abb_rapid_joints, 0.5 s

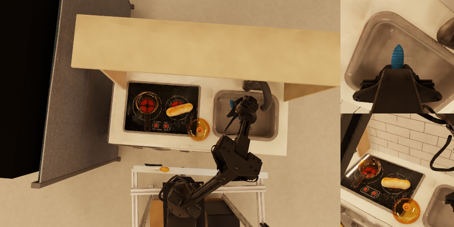R joints -31 36 13 1 39 -64, 293 -184 17, -1 -1 -100, 52 -85 0, 21. Camera 196 49 914, 8 1 -100, 7 -100 -1
MoveAbsJ [-31.4,36.5,13.4,1.1,38.8,-64.3], vmax, fine, tool0;
g_MoveTo 21.3;

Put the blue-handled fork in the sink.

MoveAbsJ [-31.4,45.0,11.2,0.5,32.9,-72.3], vmax, fine, tool0;
g_MoveTo 9.6;
